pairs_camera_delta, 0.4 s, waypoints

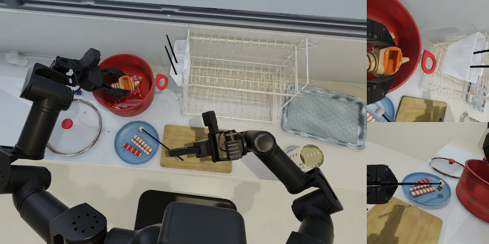R -44 120 914, -83 19 52, 52 -8 85, 5. L -224 -145 921, 64 5 76, 26 92 -28, 60. Camera 1019, 0 -29 -96

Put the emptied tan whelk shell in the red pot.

R: position x=-5 y=+7 z=+22 rotation rx=-0.8 ry=-0.4 rz=-0.7 grip=-5 | L: position x=-6 y=-4 z=+63 rotation rx=+1.4 ry=-1.4 rz=-1.7 grip=-36
